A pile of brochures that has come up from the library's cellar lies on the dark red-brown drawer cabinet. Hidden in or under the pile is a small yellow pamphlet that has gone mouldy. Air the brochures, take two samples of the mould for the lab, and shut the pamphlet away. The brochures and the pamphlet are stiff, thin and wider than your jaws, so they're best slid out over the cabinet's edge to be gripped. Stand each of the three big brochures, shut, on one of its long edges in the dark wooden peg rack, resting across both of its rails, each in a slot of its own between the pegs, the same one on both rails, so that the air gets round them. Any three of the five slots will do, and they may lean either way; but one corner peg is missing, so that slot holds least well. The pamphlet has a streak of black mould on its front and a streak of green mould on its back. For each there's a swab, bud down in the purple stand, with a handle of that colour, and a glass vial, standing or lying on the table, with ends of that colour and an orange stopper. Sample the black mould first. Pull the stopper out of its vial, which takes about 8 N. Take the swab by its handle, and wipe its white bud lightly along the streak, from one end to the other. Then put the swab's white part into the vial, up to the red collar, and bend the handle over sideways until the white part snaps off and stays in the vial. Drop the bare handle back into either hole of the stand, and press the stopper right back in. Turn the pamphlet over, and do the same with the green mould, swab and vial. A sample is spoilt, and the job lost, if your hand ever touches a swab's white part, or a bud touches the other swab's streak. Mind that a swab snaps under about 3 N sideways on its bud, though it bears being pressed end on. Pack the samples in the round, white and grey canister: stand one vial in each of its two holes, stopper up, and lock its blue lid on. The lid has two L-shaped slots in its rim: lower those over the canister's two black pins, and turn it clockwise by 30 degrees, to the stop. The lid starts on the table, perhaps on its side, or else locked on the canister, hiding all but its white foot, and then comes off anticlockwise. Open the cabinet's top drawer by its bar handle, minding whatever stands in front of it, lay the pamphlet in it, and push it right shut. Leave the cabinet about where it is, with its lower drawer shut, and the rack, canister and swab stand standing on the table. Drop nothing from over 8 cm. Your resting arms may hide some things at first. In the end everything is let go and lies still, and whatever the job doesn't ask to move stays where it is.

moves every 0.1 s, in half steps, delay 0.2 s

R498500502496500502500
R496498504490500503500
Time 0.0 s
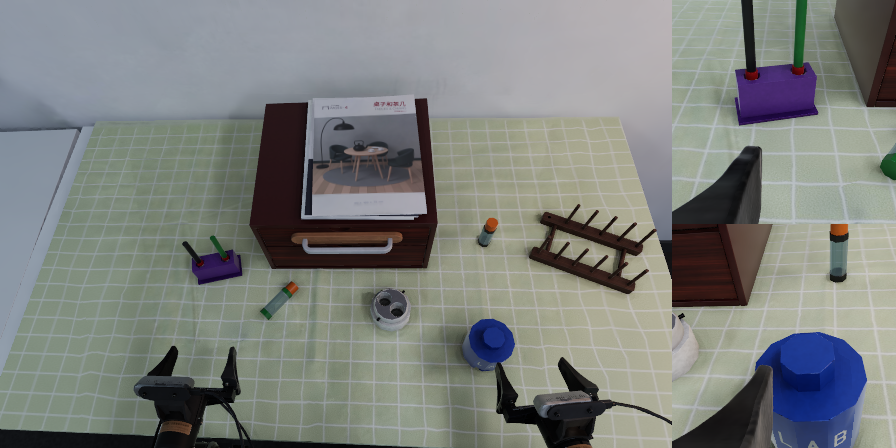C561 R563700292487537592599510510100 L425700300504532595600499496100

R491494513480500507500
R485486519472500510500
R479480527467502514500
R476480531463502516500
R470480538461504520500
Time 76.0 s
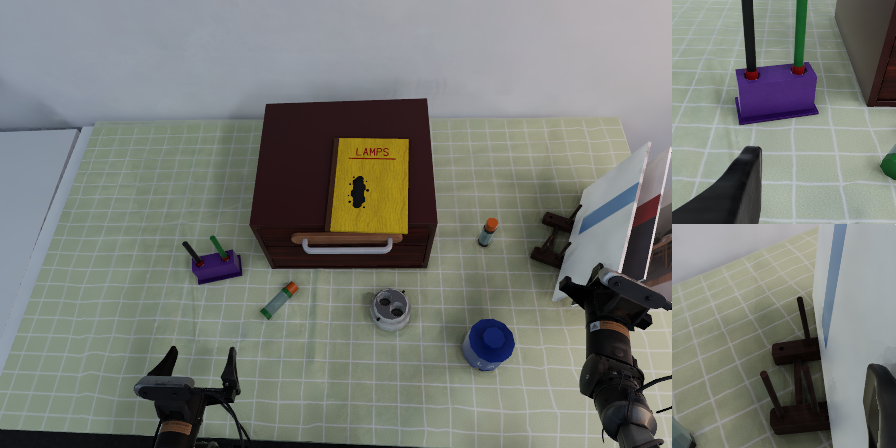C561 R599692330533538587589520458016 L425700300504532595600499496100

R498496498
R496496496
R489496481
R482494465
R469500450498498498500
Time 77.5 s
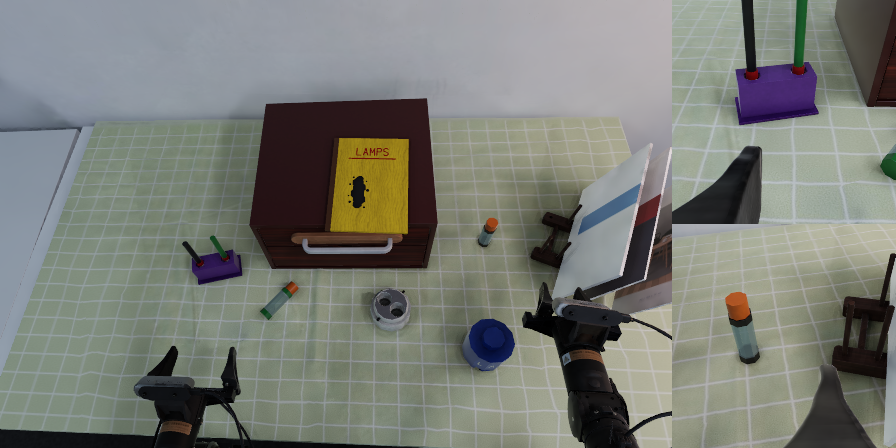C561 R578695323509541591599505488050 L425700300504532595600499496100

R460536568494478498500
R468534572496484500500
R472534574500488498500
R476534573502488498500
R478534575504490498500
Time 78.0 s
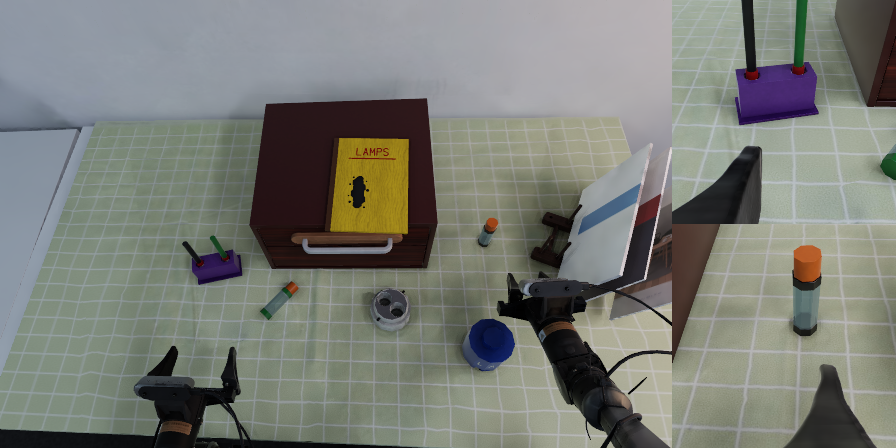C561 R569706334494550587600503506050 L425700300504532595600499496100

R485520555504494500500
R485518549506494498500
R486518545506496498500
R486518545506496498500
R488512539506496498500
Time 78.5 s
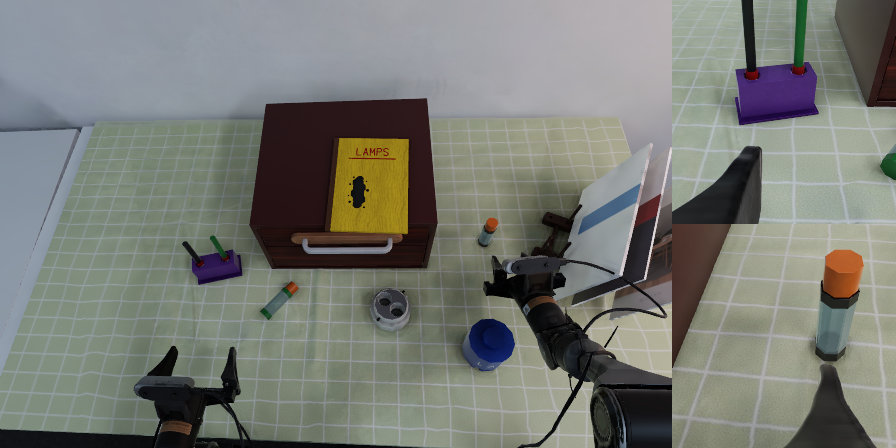C561 R566714347489549586599502511050 L425700300504532595600499496100

R490508533506496498500
R491506527
R493504520
R493502518
R493502518504498498500
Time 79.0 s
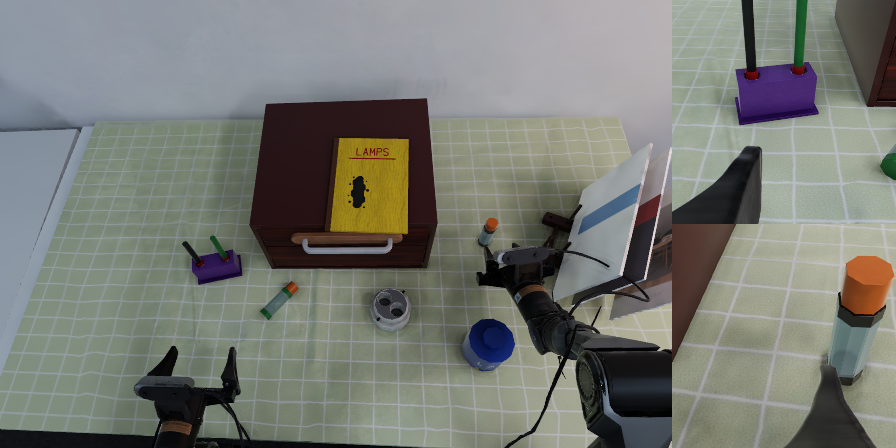C561 R564718353488548587599501513050 L425700300504532595600499496100

R493502518
R493502518
R495498512
R496496508
R496494504
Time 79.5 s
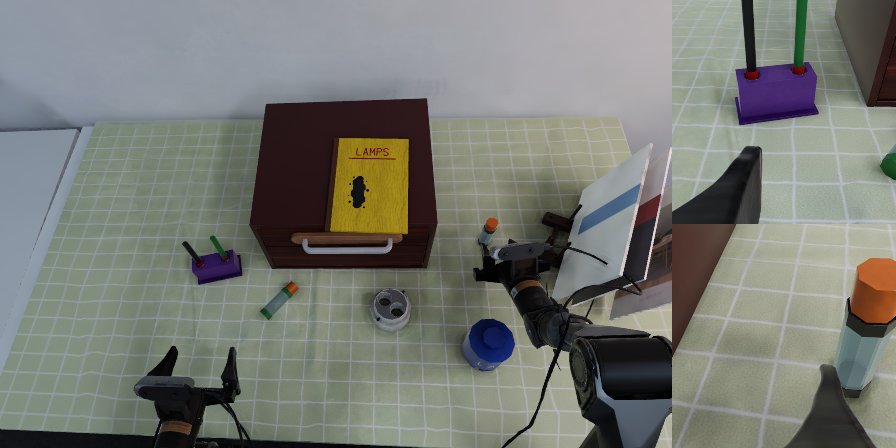C561 R564720356487547587599501514050 L425700300504532595600499496100

R496494504
R496494504
R496494502
R496494502
R496494502
R496494502
R496494502
R496494502
R498494502
R500494502
R500494502
R500496502
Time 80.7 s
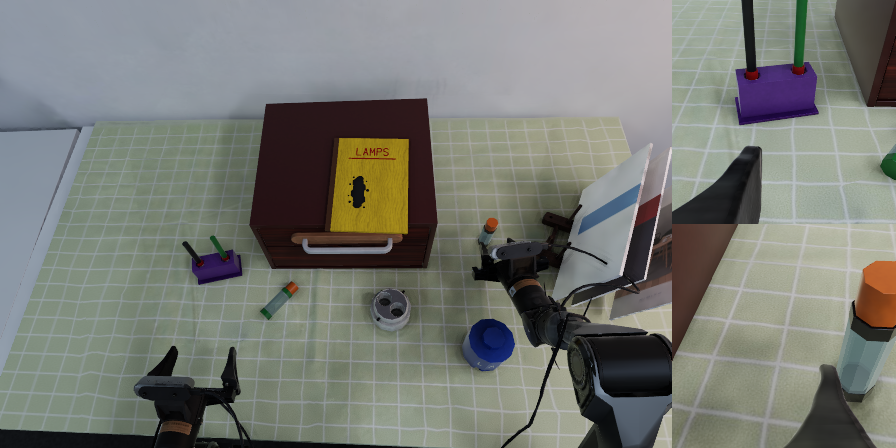C561 R563720357487547588599500514050 L425700300504532595600499496100

R498496502
R498496502
R500496502
R500496500
R500496500
hold
R498496500
R498496500
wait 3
R500498506
R499500510502502500500
R497506520502504500500
R498516528500506500500
R498522536498508500500
R498526538498510500500
R498526534496510500500
R498528528494508500500
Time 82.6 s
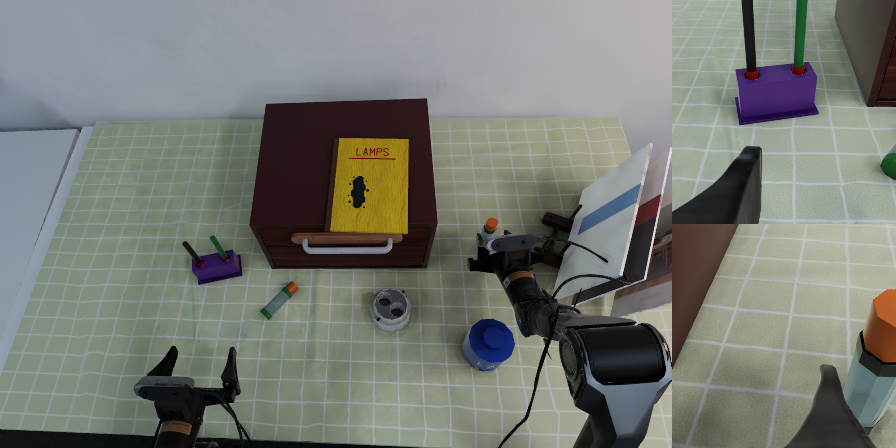C561 R562720363490544589599500511050 L425700300504532595600499496100

R499524518494506500500
R501520510496504500500
R502516502496502500460
R502512498496500500460
R502510498496500500466
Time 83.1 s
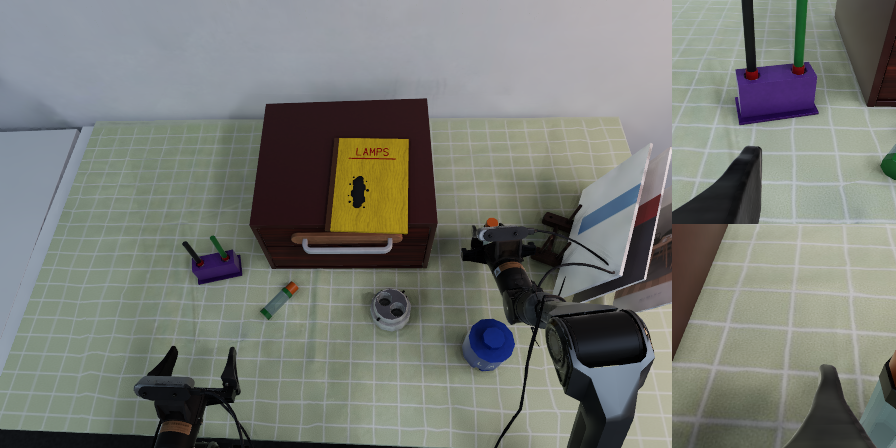C561 R561723368494545589600500507042 L425700300504532595600499496100

R500510498496500500477
R502510498496500500477
R502510498496500500477
R502510498
R502510498
R502508498
R502506498
R502488498
R502472498
R496452492498498496490
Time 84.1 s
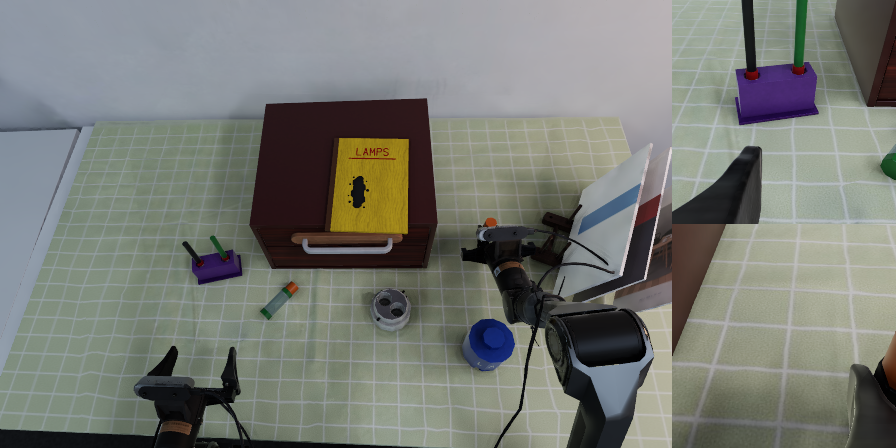C561 R561723368494545589600500507024 L425700300504532595600499496100

R491436488498496492490
R475444475493490482490 L506498502496504500460
R462458462487484475490 L512498501494508502460
R449472451482476471490 L526494505486518505461
R447482441478472469490 L540488506480526507480
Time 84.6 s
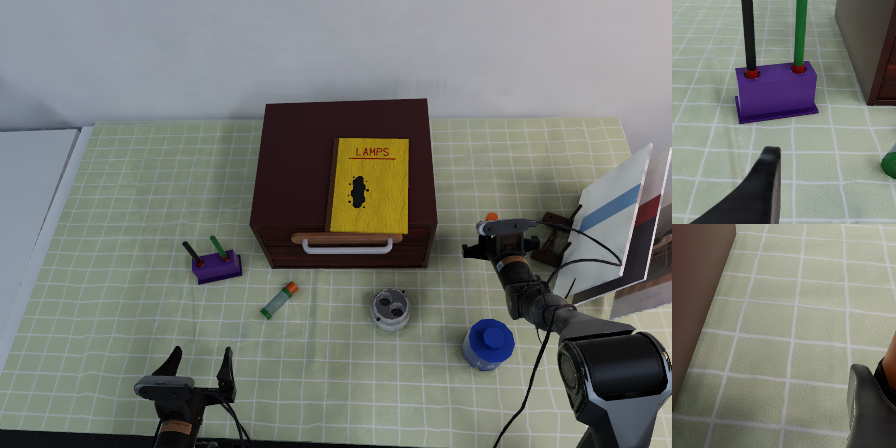C561 R559714365494549587599494510024 L425700300504533594600499496075

R444488435476468471490 L552484507476534509493
R442490431474466473490 L559484509475538511500
R444490431477464475490 L567486508475540511500
R444490433477462477490 L569486508477540511500
R444486437479460479490 L571484508479542511500
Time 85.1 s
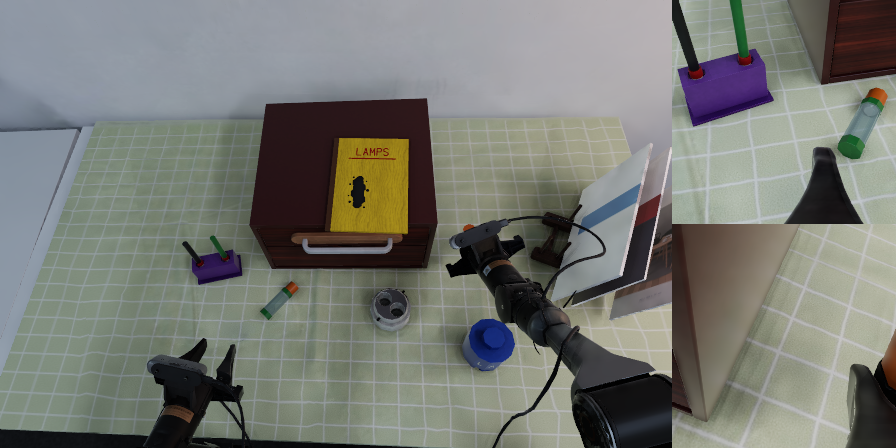C561 R548709354487562577592478533024 L434698301520546586597504476046

R443482439481458479490 L573484508479542511500
R443480441483454483490 L577482508481544511500
R443480443485454485490 L581482508481546511500
R443480443485454489490 L585480509485546511500
R445480443485454491490 L587480509485548511500
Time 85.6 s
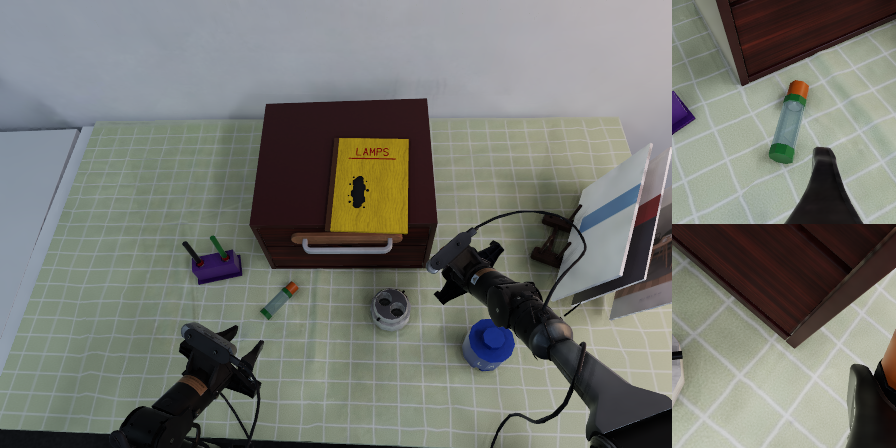C561 R536707341476575561574473562024 L448694304538561570585507448046

R447480445486454495490 L589480509488546509500
R447482447486454497490 L591480507490548509500
R462486462490466499490 L566486502492534504500
R464486462492468502490 L566484502494532502500
R464484460492464504490 L574482504494536502500
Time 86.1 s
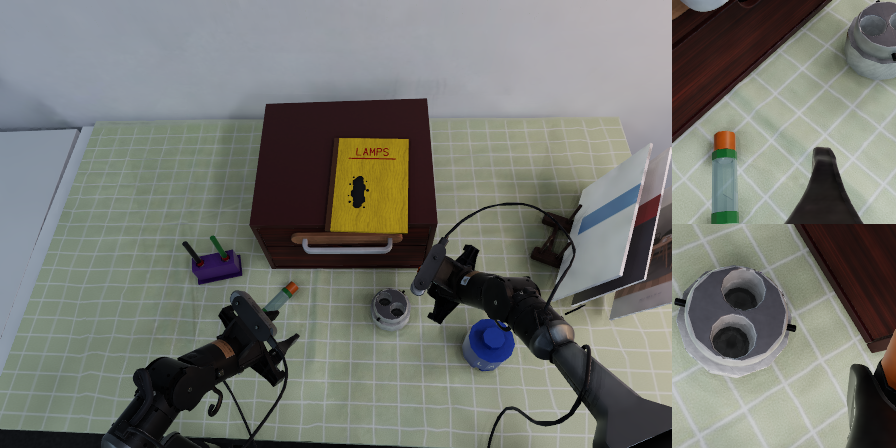C561 R526704331463582544549477584024 L465690307552569550564508423046

R468486466494470504490 L564484502494532502500
R466484464492468506490 L568484504496534500500
R464484462492466506490 L576484504496536500500
R468486466492468506490 L570482502498532500500
R468488466492468508490 L574480502500534498500
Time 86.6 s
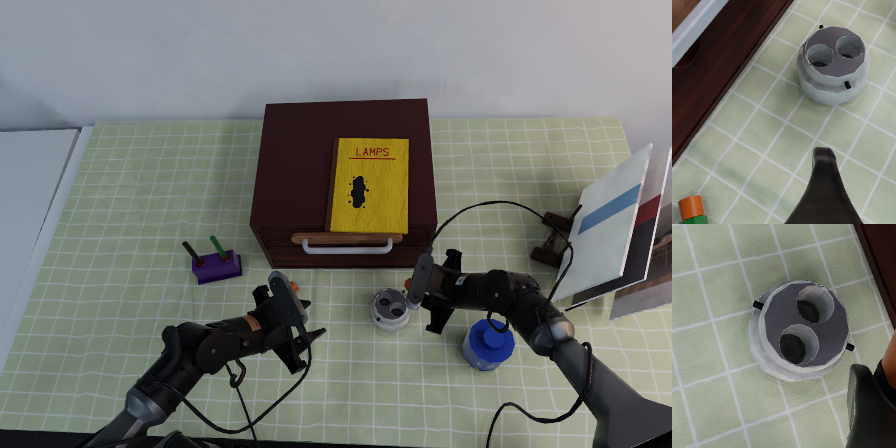C561 R519701324453583531530482594024 L478687309559572536546506411046

R468492466492466508490 L576482502500534498500
R470494468492470508490 L572482500500534496500
R474496471492474508490 L564484498500530496500
R478496473492478508490 L554486497502526496500
R483496477492480508490 L548488497500522496500
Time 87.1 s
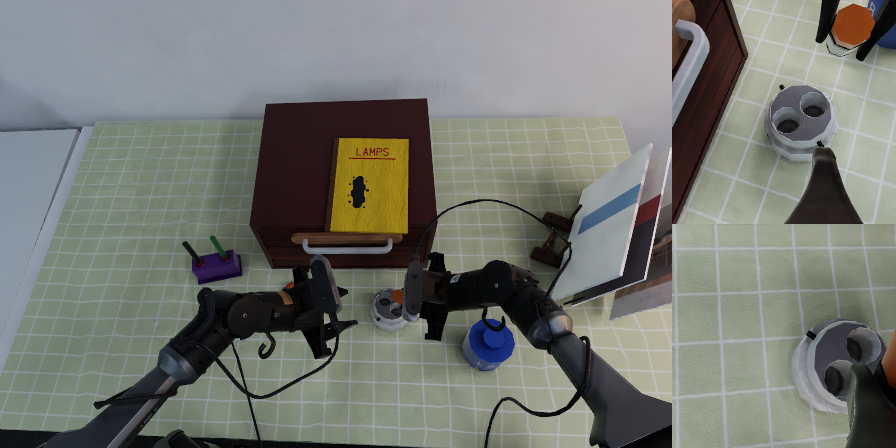C561 R513699319444581517509485598024 L492684312566571523525508404046

R485496481492484508490 L540490496500518496500
R487498485494486506490 L534492494498516496500
R491500486494490504490 L528492492498514496500
R491498488494490504490 L526494493498512496500
R491498488494492504490 L526494493498510498500
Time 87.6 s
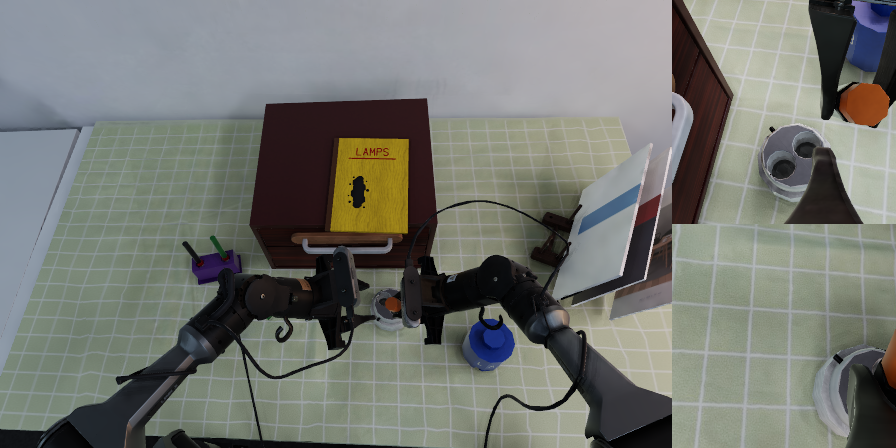C561 R510698315439578509498488599024 L500682313570570516514509401046

R491498488494492504490 L526494493498510498500
R493498488494492504490 L524494493498510498500
R493500490494494504490 L518496491498510498500
R496500492494496502490 L513496489498506498500
R498500494 L509498489498504498500
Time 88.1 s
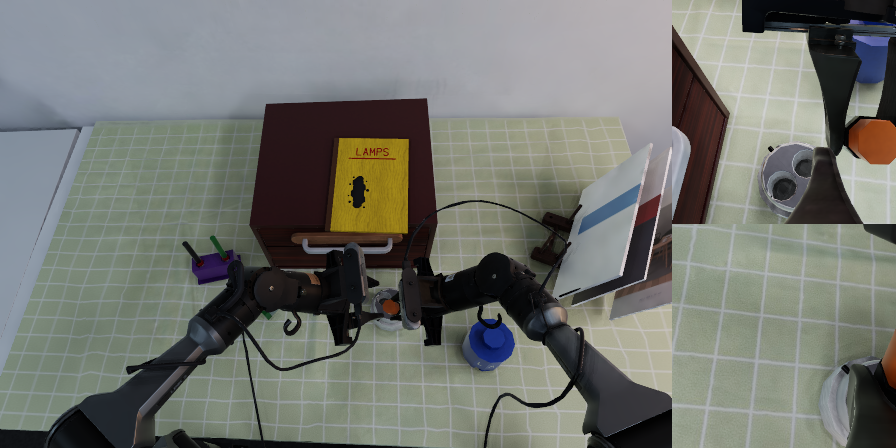C561 R509697314437577505494488599024 L503681314571569513509510401046

R500500494 L509498489
R500502494 L508498492
R500502494 L508498492
R500502494 L506498494
R500502494 L506498494
R500502494 L506498494
R500502496 L506498494
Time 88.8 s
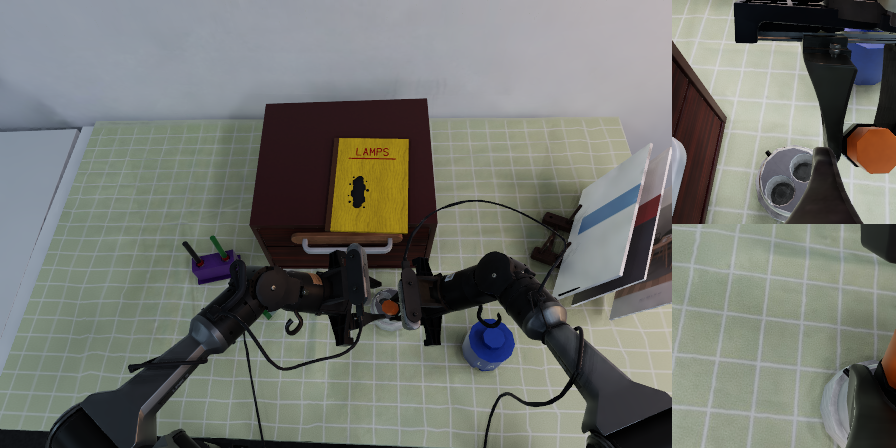C561 R508697314436577504493489599024 L504681314571569513507511401046

L506498494
L506498494
L506498494
L504500496
L502500498
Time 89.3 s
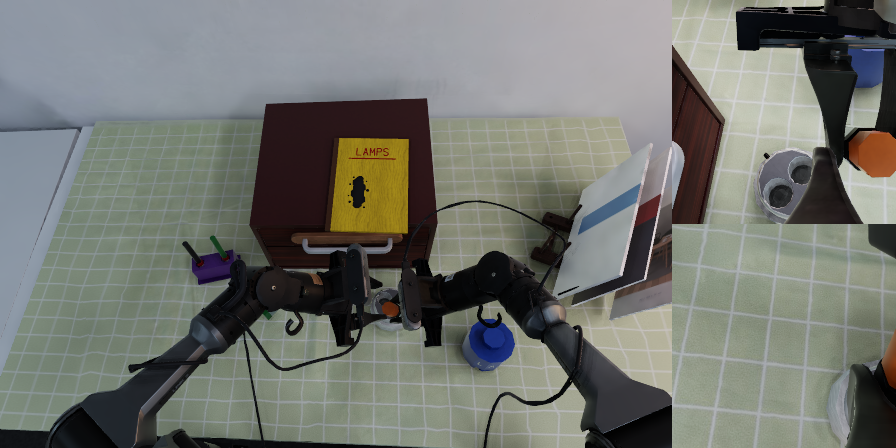C561 R508697313436577502492490599024 L504681313572569512507510401046

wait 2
L504504498
L506508498
L512518499
L516528501500500498500
L520538503
L520544505
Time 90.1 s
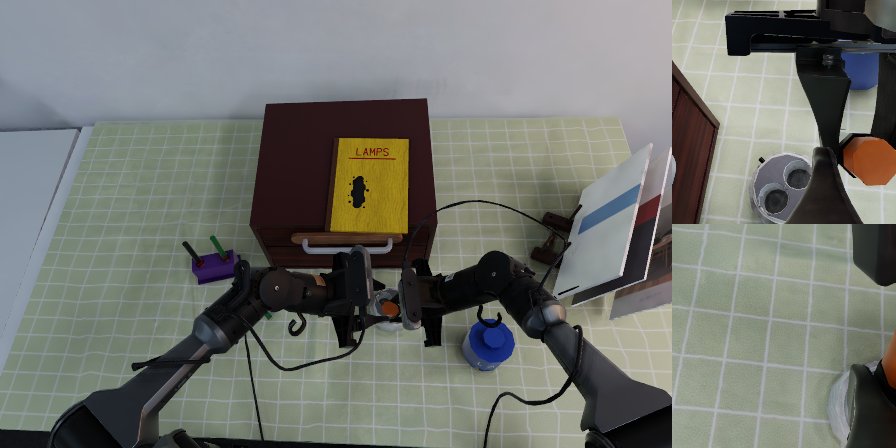C561 R508697313436577502492491599024 L506682313572569511506509401046

L516538503500498498500
L512532503
L506520502
L504512502
L500508500500498500460
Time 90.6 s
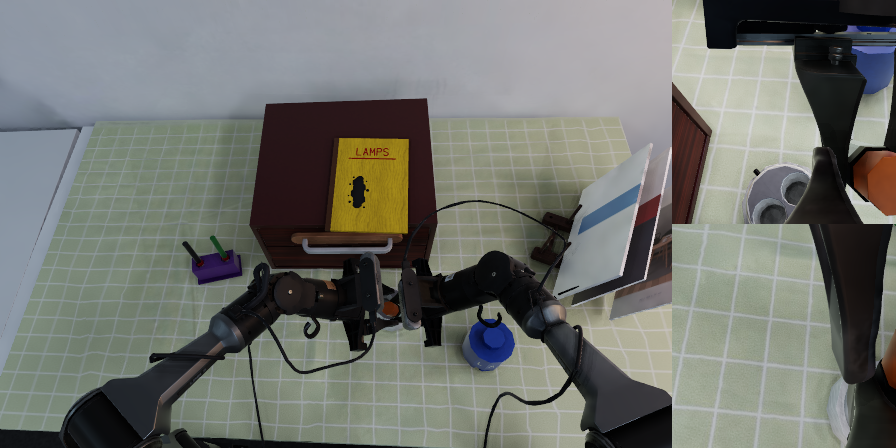C561 R508697313436577502492491599024 L509688313573567511506509401046

L498508500500498500460
L498508500500498500469
L498508500500498502480
L498508500500498502480
L498508500500498502480
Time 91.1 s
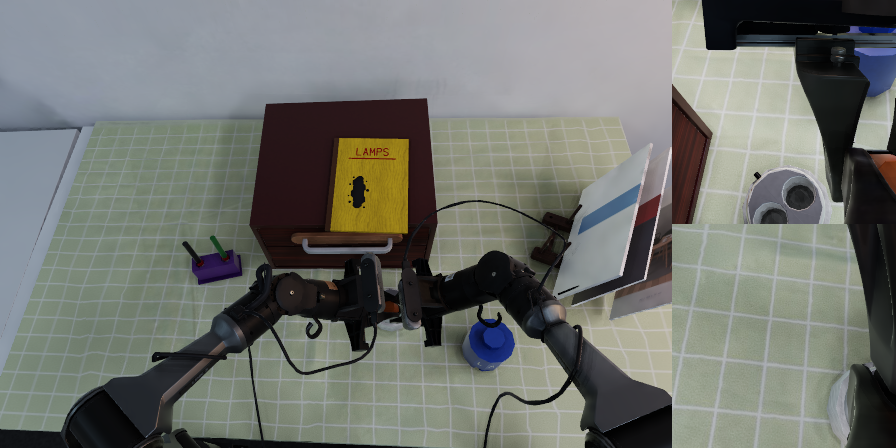C561 R508697313436577502492491599024 L510689313574567511507510401021

L498508500
L498508500
L498504500
L498502500
R500502498 L498494502502500498490
R504504498 L498484504504500496490
R508512498500500496490 L498476504506500494490
R514522495498498494490 L500468506506498492490
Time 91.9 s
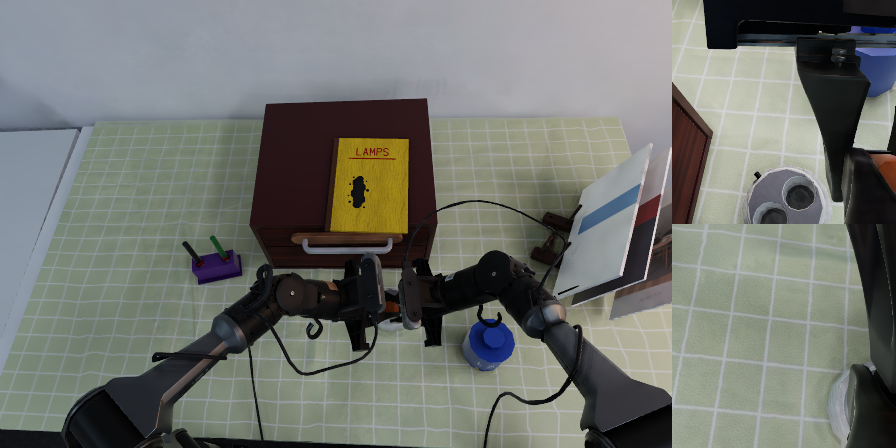C561 R508698313436577502493491599024 L510689313573567512507510401021

R518528495498500492490 L498464506506498492490
R522536493497498490490 L498460506504498492490
R522540493495500488490 L498458504506498492490
R524544493495500488490 L496456504505498490490
R526546493495500488490 L496452506507498490490
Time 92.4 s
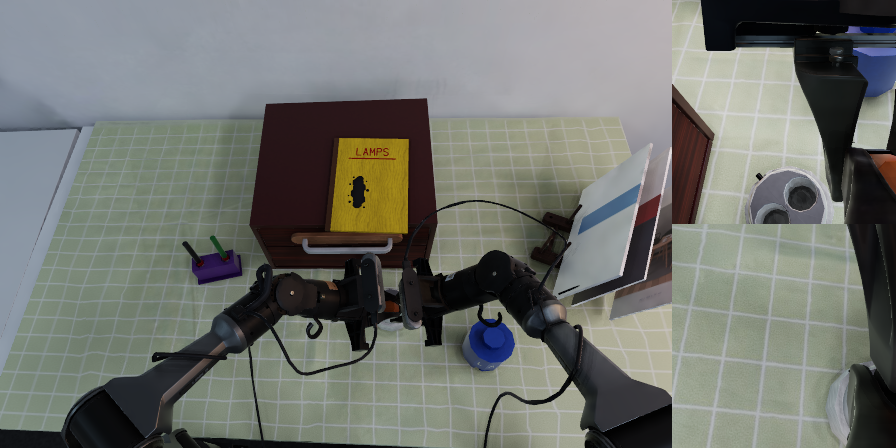C561 R508698313436577502492491599024 L510689313574567512506510401021

R528548492495500486490 L494450506507498490490
R526544495495498488490 L494450508507496490490
R518530497498498492490 L492462506506498492490
R516524499 L484468499502498496490
R516524497500500494490 L476466495500500500490
